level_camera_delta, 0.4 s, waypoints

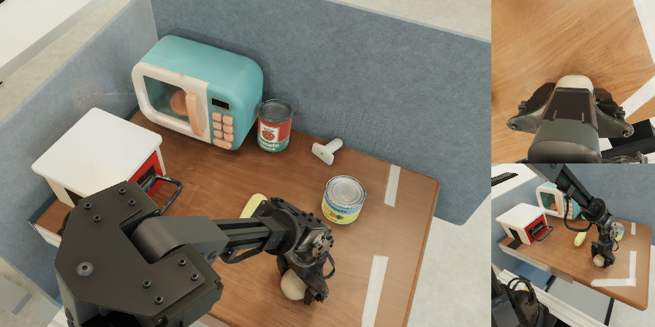R 77 582 233, -1 100 0, 63 1 -78, 44. Camera 596, 0 78 62, 100 0 0

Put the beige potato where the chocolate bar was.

R506478498499499501456
